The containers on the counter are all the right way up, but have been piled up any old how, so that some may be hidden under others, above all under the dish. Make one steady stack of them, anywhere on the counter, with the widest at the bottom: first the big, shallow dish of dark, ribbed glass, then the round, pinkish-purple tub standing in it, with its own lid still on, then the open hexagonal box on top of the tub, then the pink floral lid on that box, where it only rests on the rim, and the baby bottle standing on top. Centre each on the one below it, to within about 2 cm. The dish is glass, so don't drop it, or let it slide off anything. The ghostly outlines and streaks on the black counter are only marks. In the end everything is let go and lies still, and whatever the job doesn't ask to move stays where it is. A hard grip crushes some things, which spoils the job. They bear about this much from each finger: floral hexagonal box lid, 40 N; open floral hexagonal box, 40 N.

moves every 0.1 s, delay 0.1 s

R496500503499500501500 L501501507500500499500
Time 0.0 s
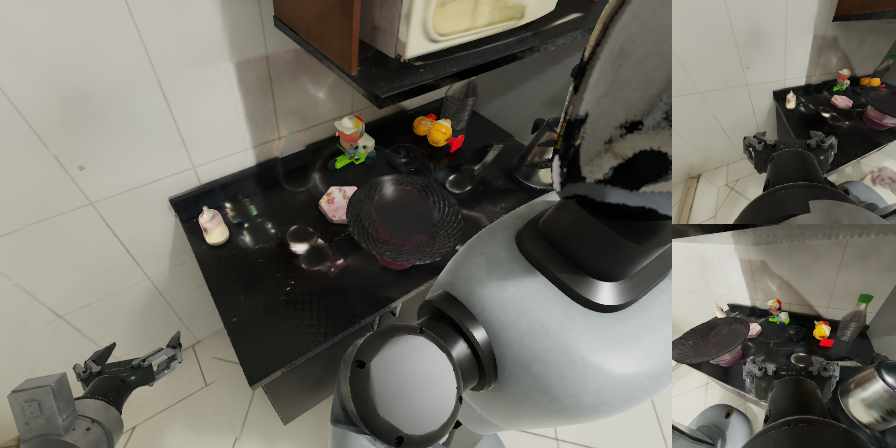C550 R621642429436559548562503578102e690603307 L421640311488559580599498517102e499606193

R493501506 L502501515501500498500
R483503512497501503495e508484519 L508502534501501495494e473486503
R475504516494502504495e511480529 L511504547501502492494e460482506
R469509514491502505490 L521509554501503489489
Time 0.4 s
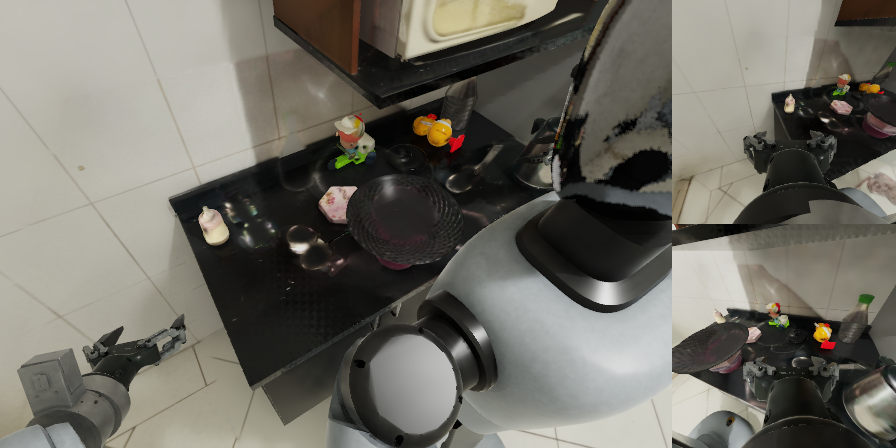C550 R616641433434558548563508577100e692601312 L422640321490558581598492517099e492605194

R465508513490503507492 L526509555501502487492
R463508507488504508487e506489533 L535508555501503486488e454482517
R462508501486504509490e505482531 L540510551500503485491
R466513491485504508485 L545511546499503485487
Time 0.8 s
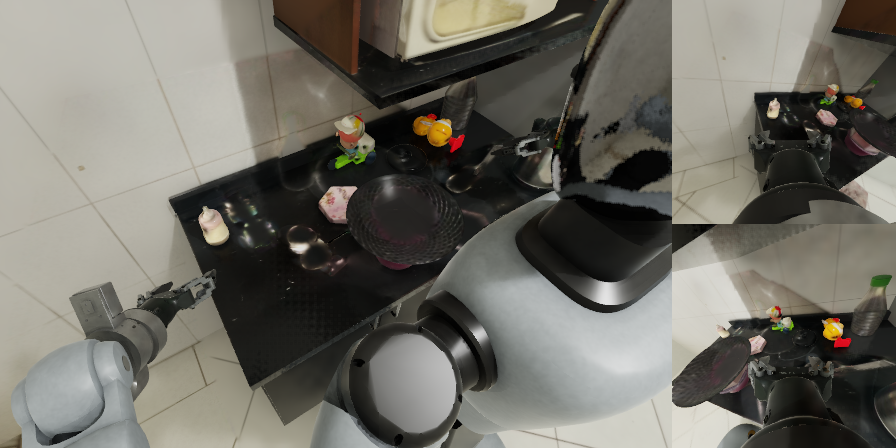C550 R602644438430557543566528570087e695598325 L434643344504557582595473514086e473600201

R468513486484504509489 L548509544499504485491e459482525
R469511482484504509484e502485516 L551509541498504484486e458476529
R469510480484504508489e502479517 L552512539496503484490
R474512474483503507485 L554511536496503485486
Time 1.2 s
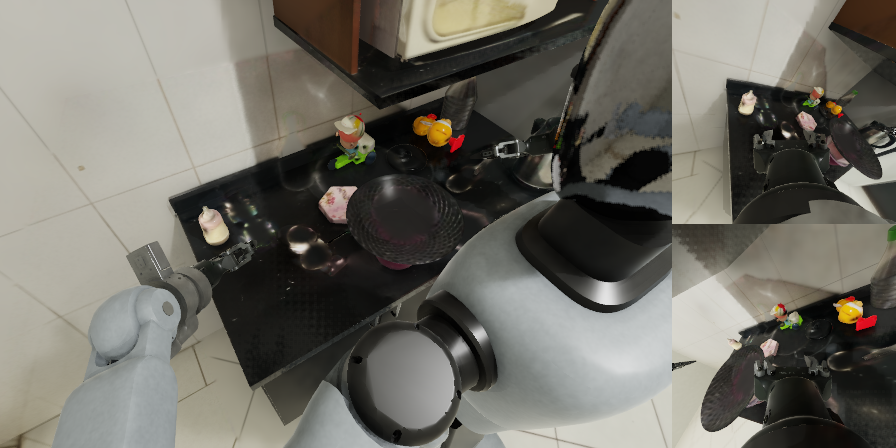C550 R589647433425556535565552556070e696594332 L453646362520555581587451512071e456593213

R477510471483503507490 L556511534496504485491
R483511466484504506486 L558511528494504485486
R486510462485503506490 L559511523493503485490
R492508462487503505489e500490483 L561509515494503486487
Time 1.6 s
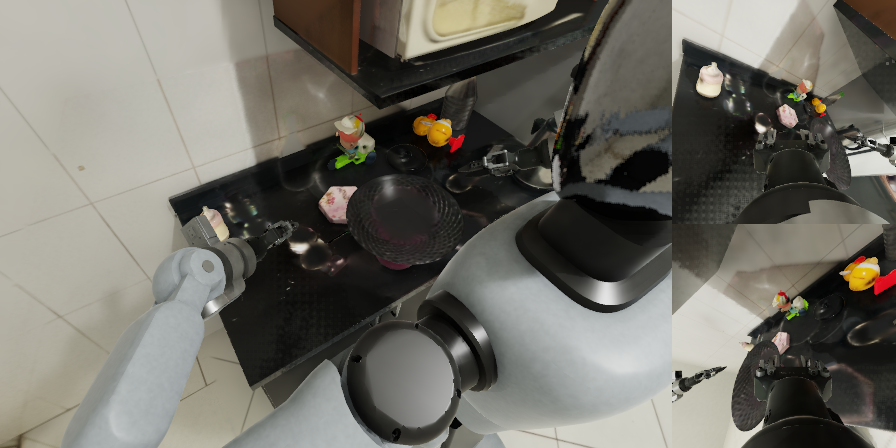C550 R580650421421555526561570538053e696590332 L476650376536554576574433512056e441589229

R497508464489503503493e499489480 L560510508494503487492
R501506467491502502493 L554508500494503490491
R502504471493501502500 L548507495494503492494
R502503479495501502500 L534504494496502494495
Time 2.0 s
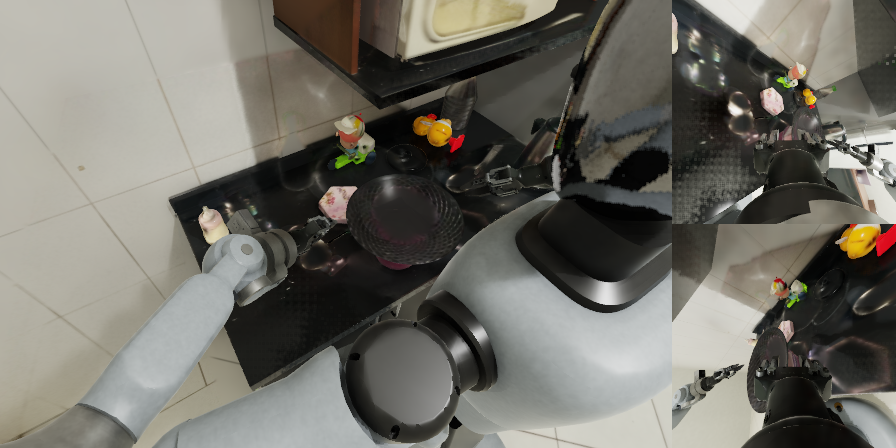C550 R579653408419555521559577525043e695587325 L499653379548553570562423516043e434587242

R501502486497501501500 L521503494498501497500
R501502493 L509502497
R500501497 L505501498
hold
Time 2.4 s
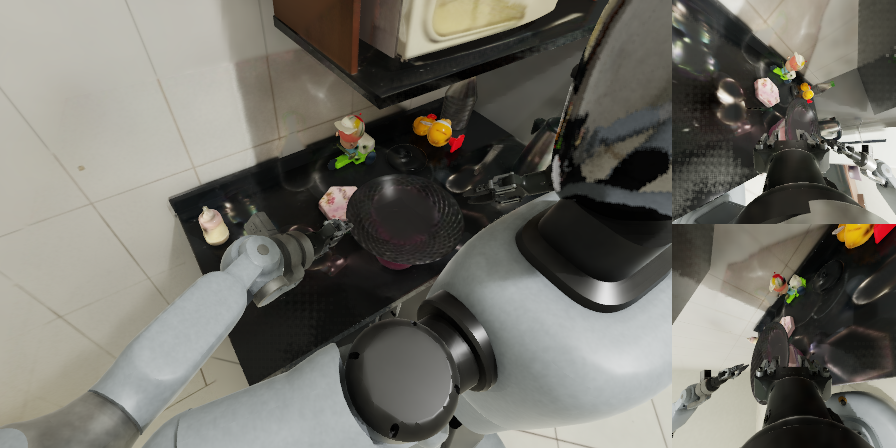C550 R580653403419554520558579521042e695586320 L506654378551553568559421517040e433587246

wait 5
R494505501 L505505505
R488510502 L509510511
R479514503 L513515516
R475515505 L513517521
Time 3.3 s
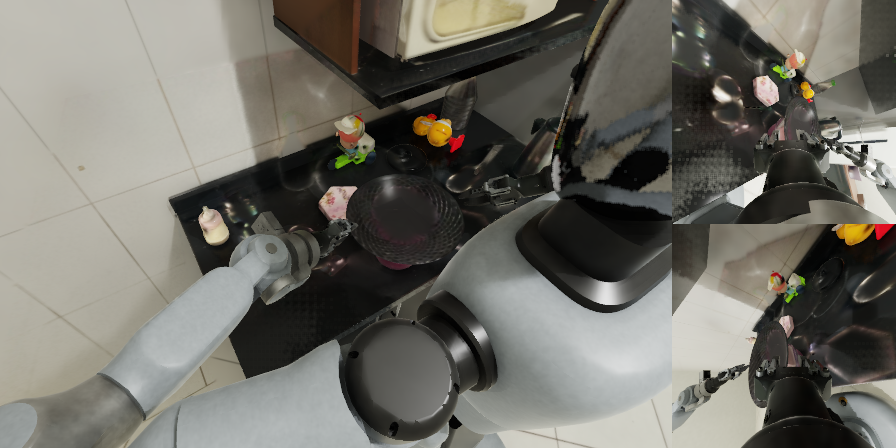C550 R577656404419555521558578521042e695586324 L509656381551553568559421518040e431587252

R481511503 L510513515
R489507502e500511514 L504508509e496492521
R495503502500499500460e500510504 L500504505500500500460e498491512
R497500501500499500460 L498501503500500500460
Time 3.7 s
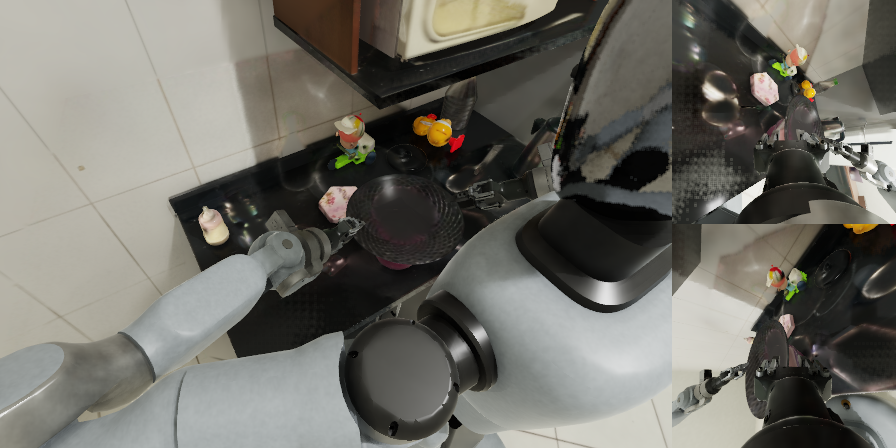C550 R570660405419555520558579521036e696589333 L514661386551553568559421518034e428586263

R500500502500500500471 L497499502500500500472
R500500502500500500490 L499498502501500500490
R501501502500500500492 L499498502501500500490
R501501502501501500492 L499497502501500500490
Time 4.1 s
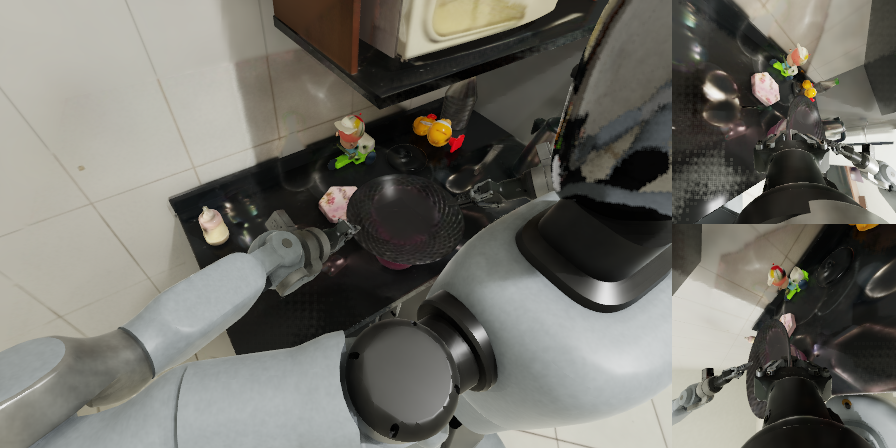C550 R570660405418555519558579521009e696590334 L513662386551553567558421518011e428585264

R501501502501501500492 L499497501
R501501502 L500498501
R502501502 L500498501
R502501502 L500498501
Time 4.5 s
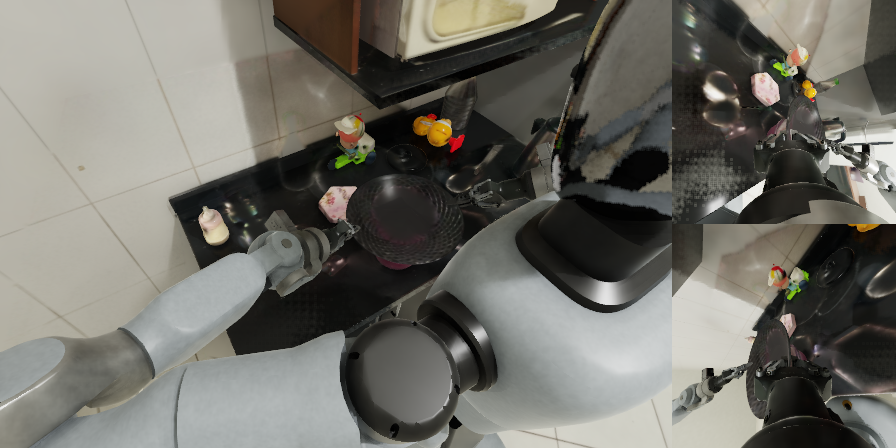C550 R570660405418554520557579522009e696590334 L513662386551553568559421518011e428585264

R502501502 L500498501
R502501502 L500498501
R501501501
R501501501
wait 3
R501497501 L500497500
R501494501 L500494500
R498487501 L497489499
R496481502500499500492 L496484498
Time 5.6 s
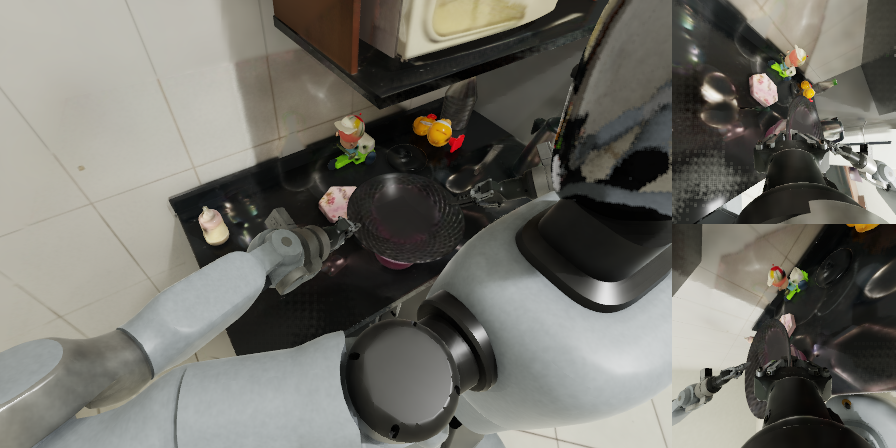C550 R570659404419555519558579521009e696590334 L513659386551553568558421517011e428585263

R486480503501497500492 L488484495500497500490
R478482503501495500492 L481486491500494500490
R465489503501492501492 L471494485499492500490
R457494503502490501492 L465499482499490501490
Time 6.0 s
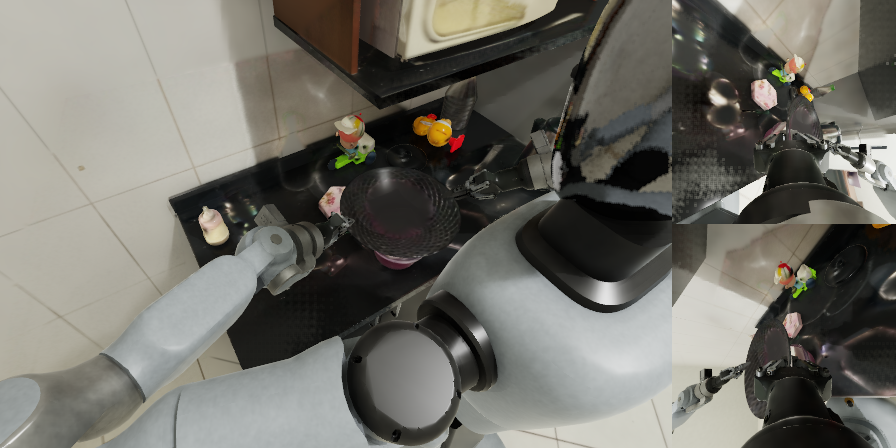C550 R563653404418555514557579523009e695590341 L508653383548552571557420520012e431585252

R452499503501489500492 L462504480499489501490
R450501502501489500492 L461506479499489500490
R449502502501489500492 L461508480499489500490
R450504502500490500492 L462509480499489500490
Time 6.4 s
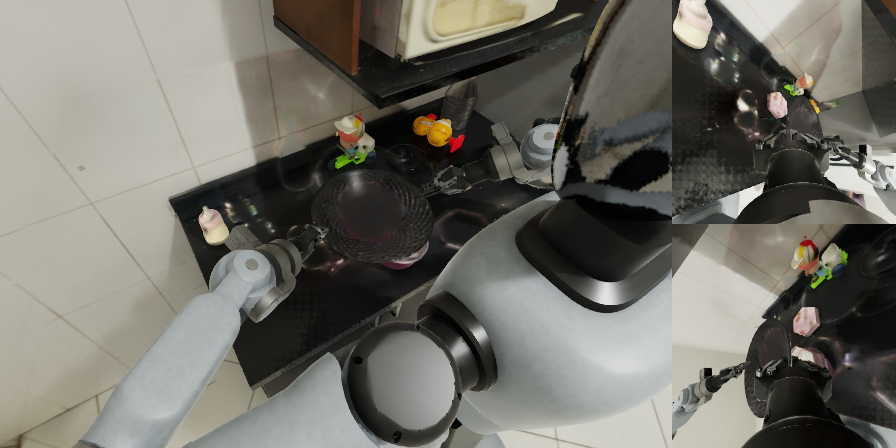C550 R544653405416555502553579532009e688589369 L492653376536552577554421528011e439589233

R450507501500490500492 L464513480499490500490
R450510501500489501492 L465516480499490500490
R451516500500490501492 L466521480498490499490
R452519500500491500492 L467524480498490499490
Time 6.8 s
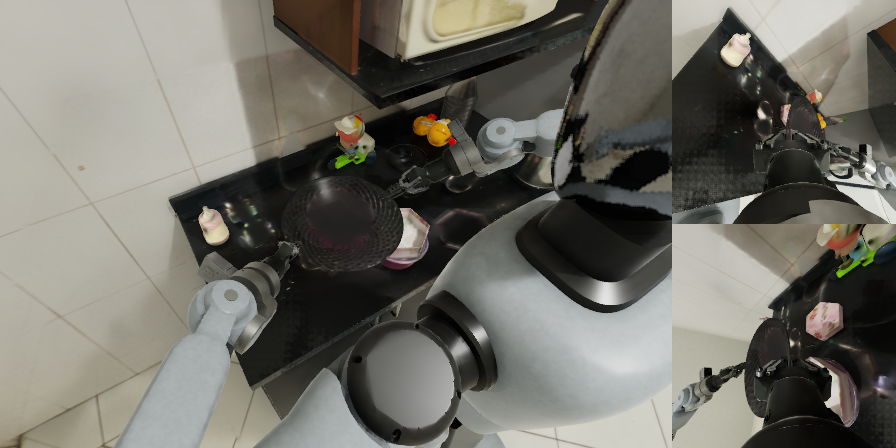C550 R524657405417555490547579540009e671587394 L477656369524552582549421536011e449591219

R454522500500491500492e443495543 L469528482499490499490
R455523501500491500492e441496538 L470529483499491499490
R457526499500491500492 L472532483498491499490
R457527499500492500492 L473533483498491500490
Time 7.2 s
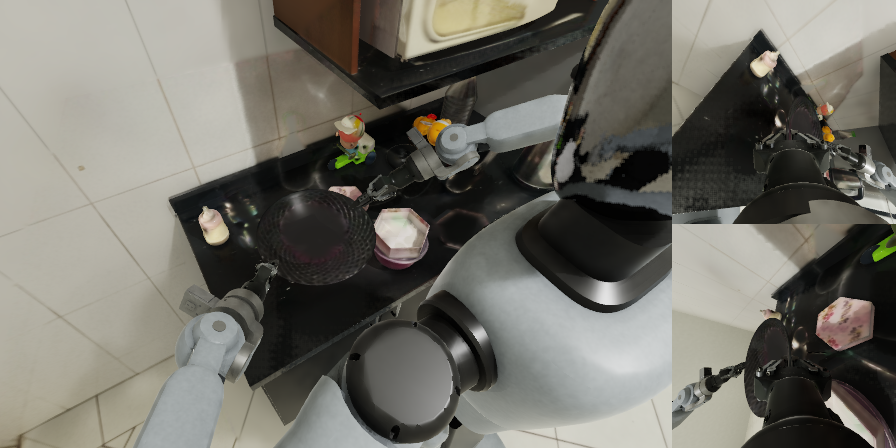C550 R506666404419555479541578546009e648586411 L464666362513552585544420542011e454592213

R460528498499492500492 L476534484498492499490e503503497
R461527499499492501492e441504517 L476533485499493499490e501504500
R469523500500495501492e449499512 L481529488499494500490
R477519500501496500492 L487526491499496500490
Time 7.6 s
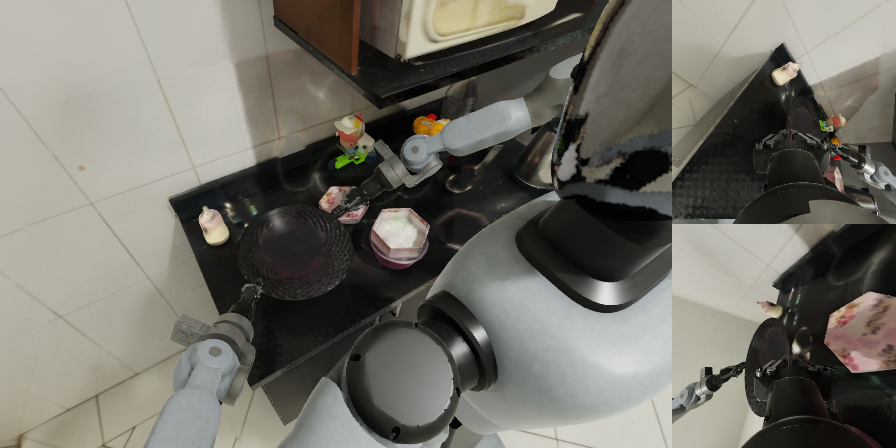C550 R491678404422555470536579550009e627589419 L454678357504552585539420547011e455592213

R487511501 L494518495
R493507500 L498513496
R497502500e490494501 L500508497
R497499501e492492501 L501505497
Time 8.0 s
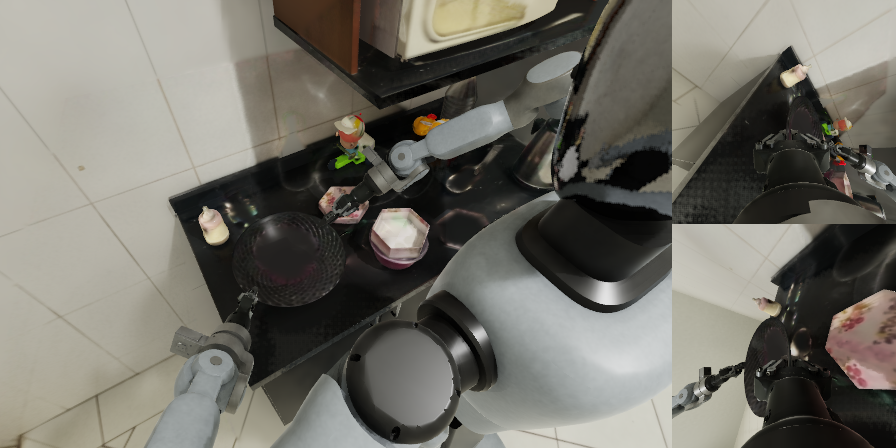C550 R487683403423555468535578552009e619590420 L451683356501552585537420548011e453592215

R498497501 L501503498
R498496501 L501503498
R498496501 L501503498
R498496501 L501503498
R498497501 L501503498
R498497501 L501503498
R498500501 L501507498
R498503501 L501510498
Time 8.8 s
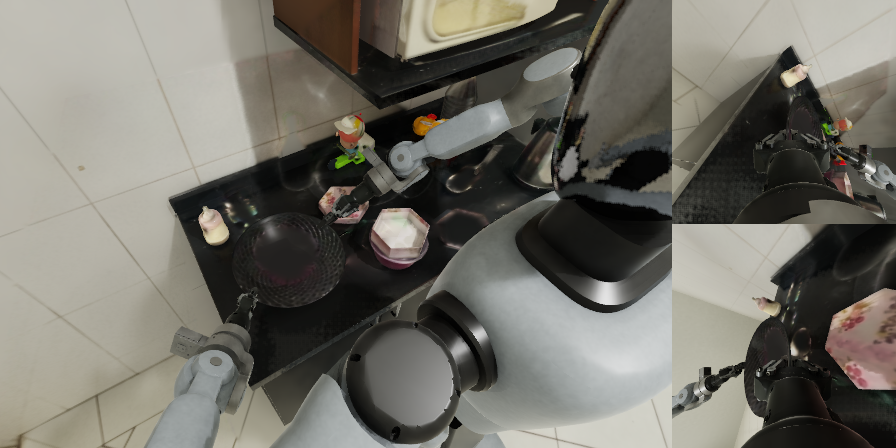C550 R487684403423555468535578552009e617589421 L451683356502552585538421548011e453592215

R498507501 L501515498
R498508500e487496501 L501519497
R498507500e485493501 L501518497
R498505500 L501515497
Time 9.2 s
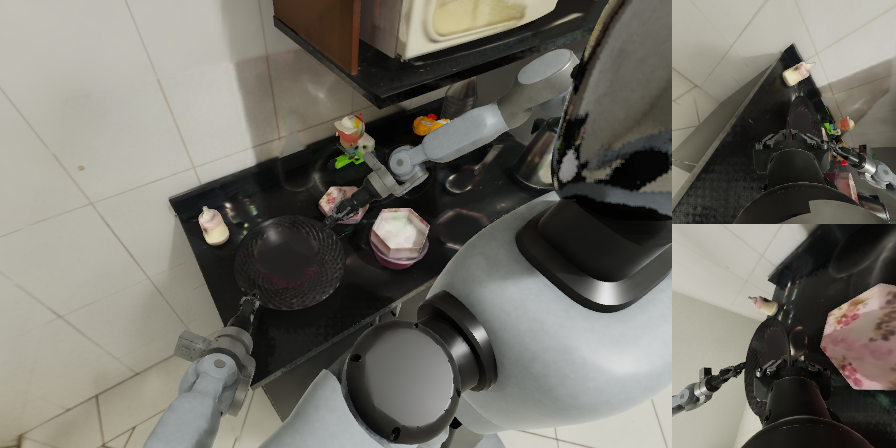C550 R487688404423555468535578552009e614589421 L451688356502552586538420547011e449591219

R497502500 L500512497
R498504498 L501513495
R500504497e492496500 L502511495
R501504497e492496500 L503509495
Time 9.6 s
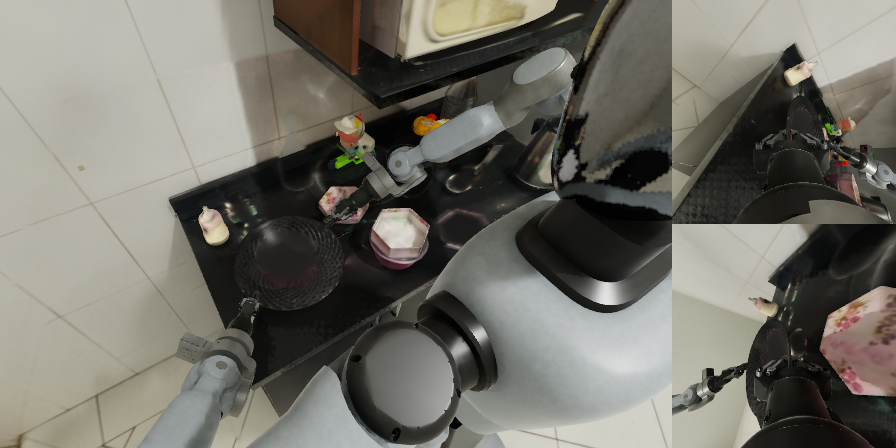C550 R486688405422554469534579552009e612588421 L450690357501551586538420547011e447591222

R502504496 L503508495
R502504496 L503508495
R502504496 L503508495
R502504496 L503508495
R502504496 L503507495
R502504496 L503507495
R502504496499500499533 L503507494498500499529
R502504496500500500533 L503507495500500500529
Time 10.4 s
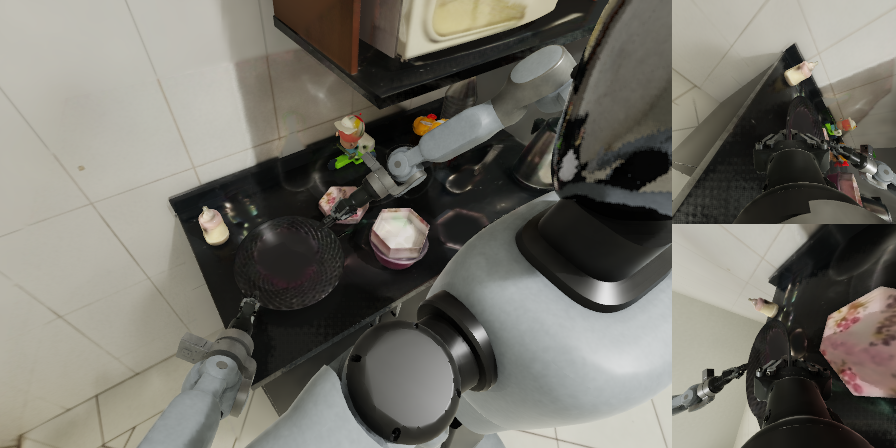C550 R486688405422554469534578552011e610587421 L450690356501551586538420547014e446591222

R502502495500500500526 L501505495500500500523
R500498493499499501508e493493500 L499501498500500500507
R502497497e493490500 L498497497
R503496500 L499496495
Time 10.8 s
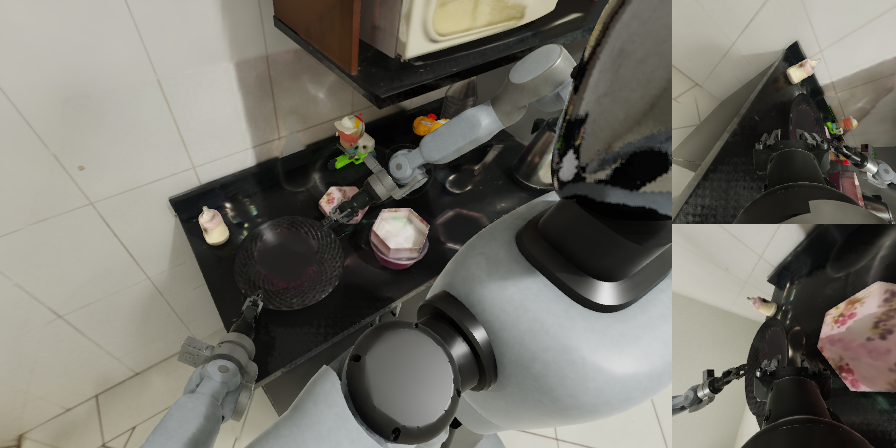C550 R487689404422554469534579552039e610586421 L451692355502552586538420547039e447591221

R511490505 L501489487
R519484507 L503483480501501501500
R531479512501500501500 L509477486501507505500
R538476513502499502500 L517474494501514508500e525503479
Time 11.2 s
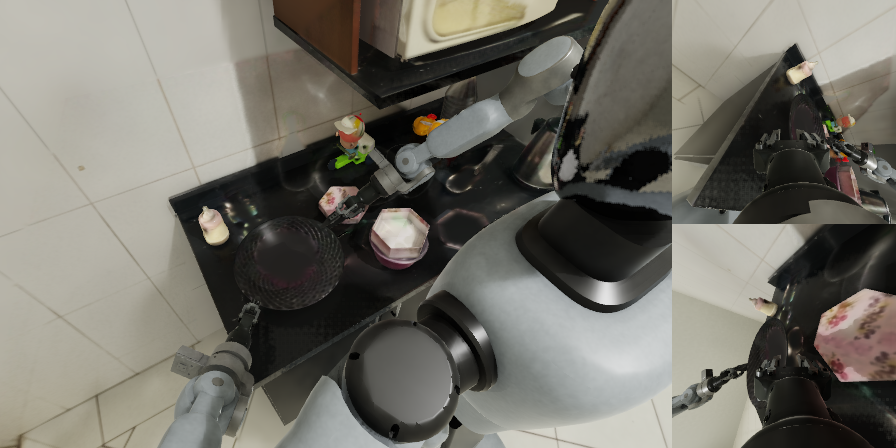C550 R491686406422555469534578552039e613583421 L451689349502552585539421547039e455591213

R545474515505498503500 L526475509503521511506e508505494
R549474515506498503500 L530479520505525513506
R551475512507497504506 L534482525506527514508
R552477510509496505506 L534488523506527515505
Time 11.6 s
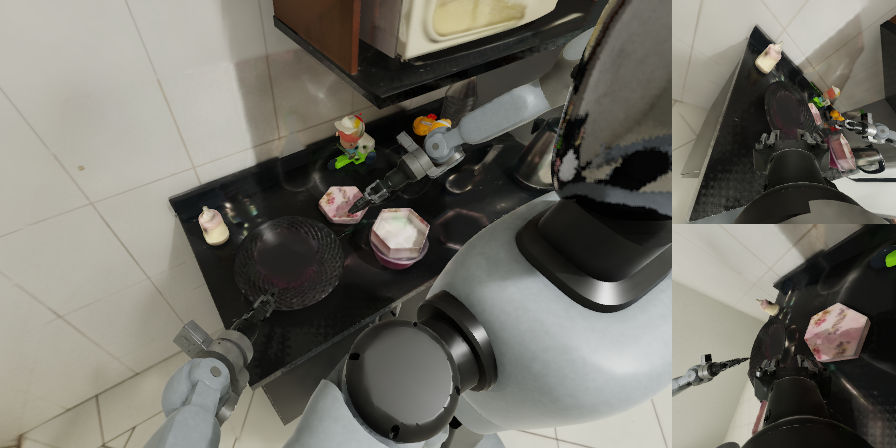C550 R509677412422555470530575558039e630574417 L462680351519552583562428530043e458592210

R553479508511496506507e560495473 L533492522507527515507
R554481506512496506500e562501468 L533494523507527514505
R555484501514495507507 L533496523508527513507
R554487497516493508505 L533496523509528513500
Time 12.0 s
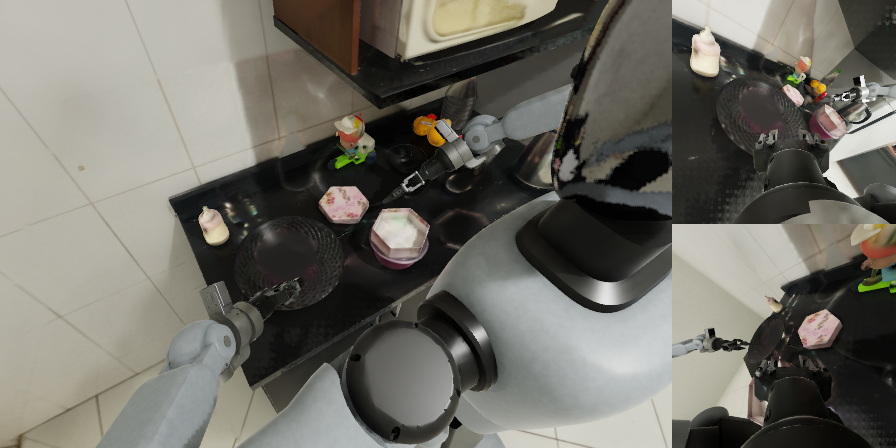C550 R535670415421555474519564575048e656573404 L479677361543551574583445490052e443590227

R554490493517493508508 L533498521510528512506
R554493491519493509506 L533498522511528511500
R549497486520492509509 L532501521512527511506
R544500483520492509507 L532503521512527510505
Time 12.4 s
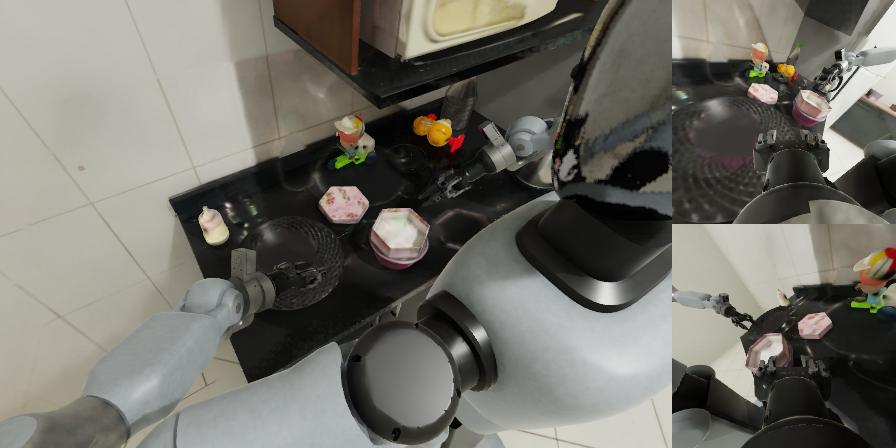C550 R557669413419555478506544590055e678580386 L492676369560551562580462453058e432586247

R530506477520492510509 L533507520512528509507
R520512474520493510506e514537440 L532508522513528508505
R508519468515493507506e507514462 L529512519513525507506
R499522468511494504500 L526513518512523506500
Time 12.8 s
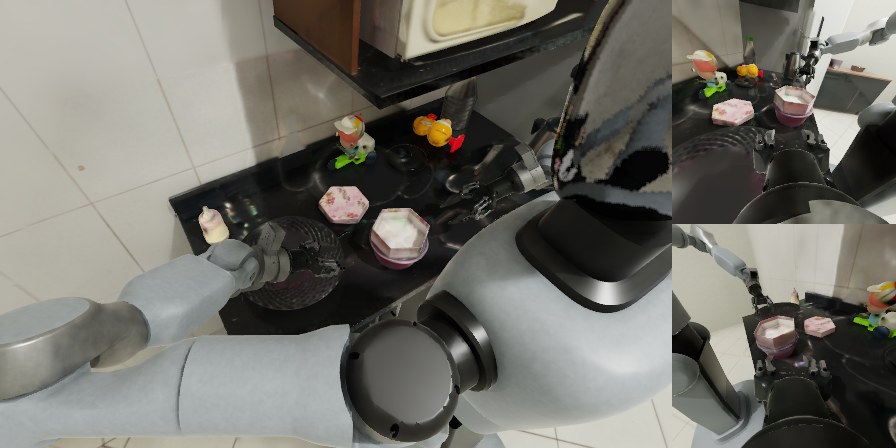C550 R573676405416552486490511599066e691606354 L509678378576550541553488416066e427584278

R494515475507496503500 L518511511508516504500e506498546
R494509481503497502500 L510507509506510502500e506496532
R495503489 L502506502502504501500
R496499492 L500502500
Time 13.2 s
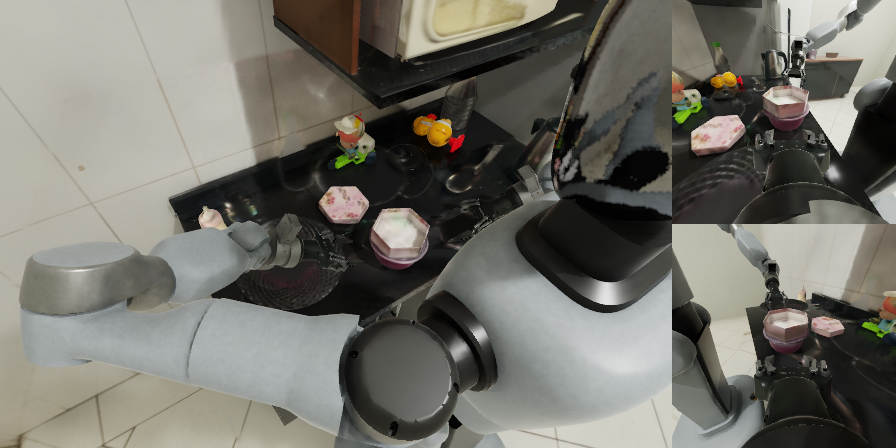C550 R573683398415552488486500599068e692608348 L516682383581550531535500407068e429584295

R497498495 L500501498
R498498495
R498498496
R498498496
R498499496
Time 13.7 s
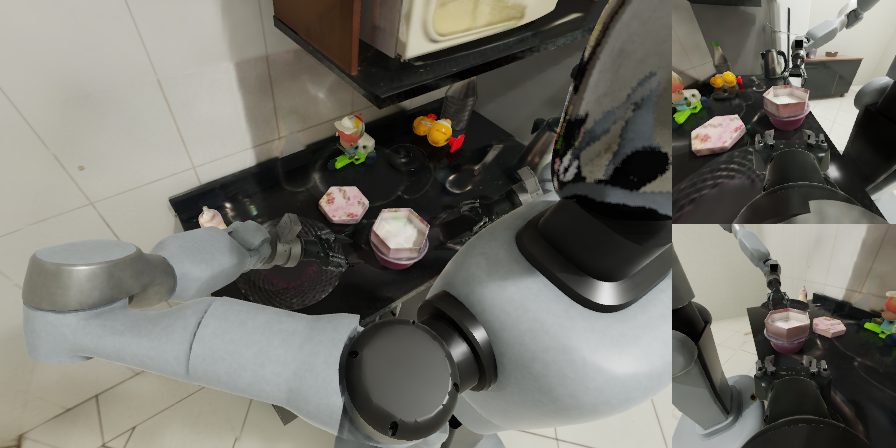C550 R572683397415552488486500599068e692608348 L516682383581550531535500406068e429584295

R499499498
hold
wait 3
R490503499 L509504505
R480508499 L518507509
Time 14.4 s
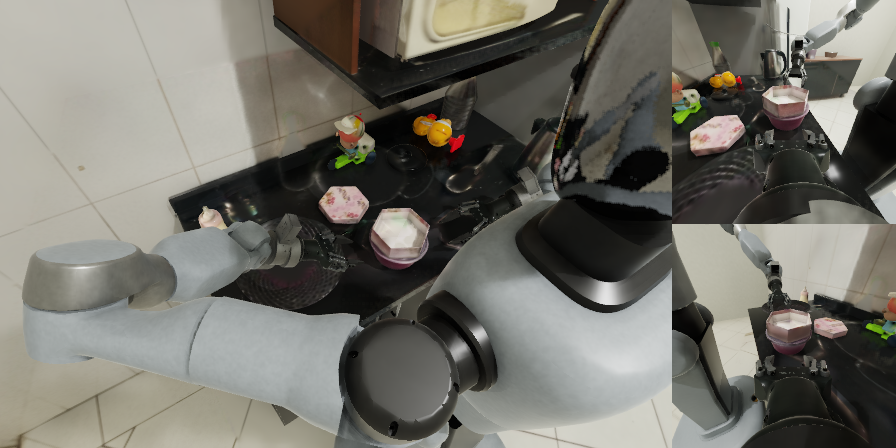C550 R571683396415551487485500599068e692608350 L516682383581550530535500406068e429584297

R469513496 L529511513
R464517494 L533515516e512505537
R468517493 L530516512e513503536
R474515494 L523515508
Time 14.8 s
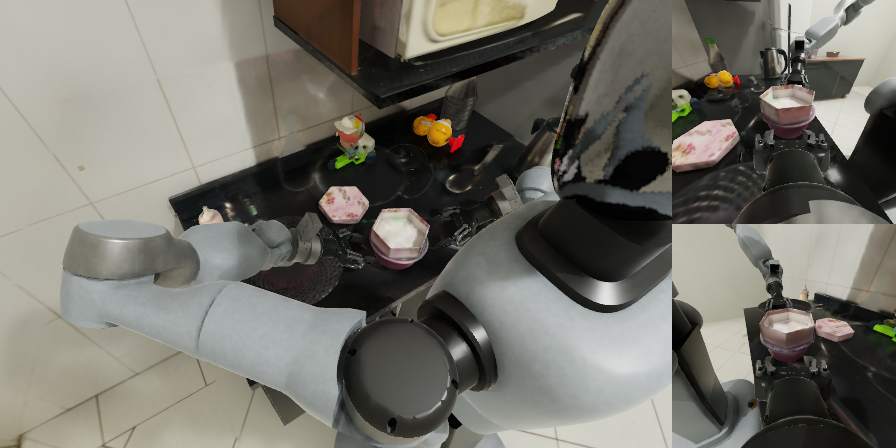C550 R559688395415551487485501599068e689609360 L528687388581550530535500406068e432586307

R482509498 L514511506
R487503497 L511505505
R492499496 L509499502e506495513
R494497495 L509496500e505493510
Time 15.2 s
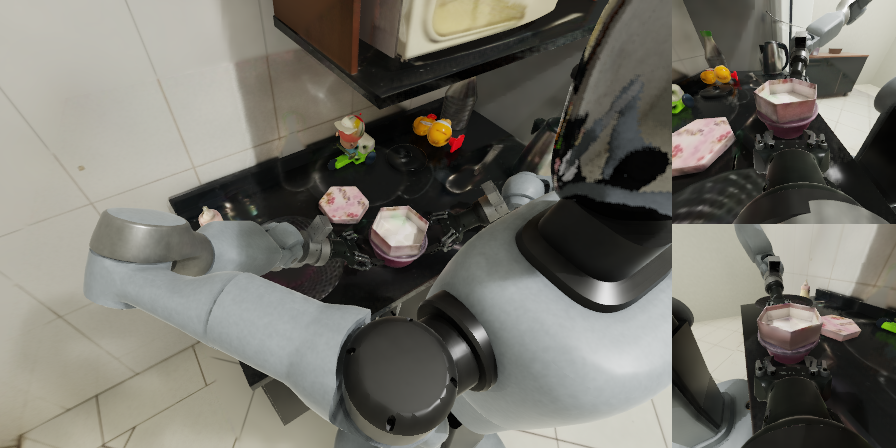C550 R554693396416553488486500599070e686617362 L531693390580551531536499407070e435588313

R495496495 L508494500
R496495495 L509494500
R496495495 L509494500
R496495495 L509494500
R496495495 L509494500
R496495495 L508494500
R495491495 L508490500
R495487496 L509487500
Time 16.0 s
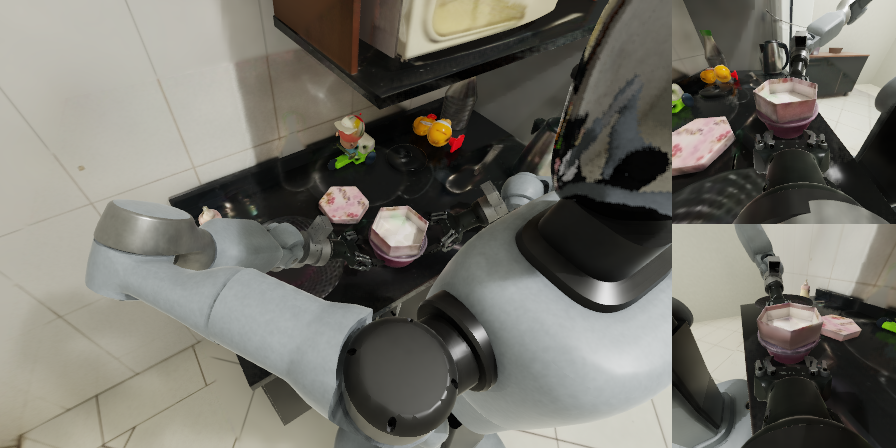C550 R554693395416553488486500599071e686618362 L531693390580551531536499407070e436587315

R489478495 L502478498
R483472492 L496471496e497478491
R469467491500498502500 L482466494501500499500e493475480
R459465489500496502500 L471465491
